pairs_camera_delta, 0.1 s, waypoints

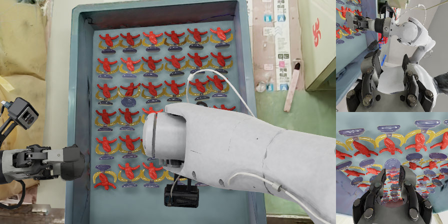R 19 86 829, 2 20 98, -100 -3 3, 29. L -158 79 626, 99 -11 12, 7 -36 -93, 46. Camera 897, -11 -23 -97

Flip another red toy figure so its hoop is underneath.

R: position x=+0 y=-5 z=-22 rotation rx=+0.0 ry=+0.4 rz=-0.1 grip=-6 | L: position x=-1 y=+0 z=+0 rotation rx=+0.0 ry=+0.0 rz=-0.1 grip=+1
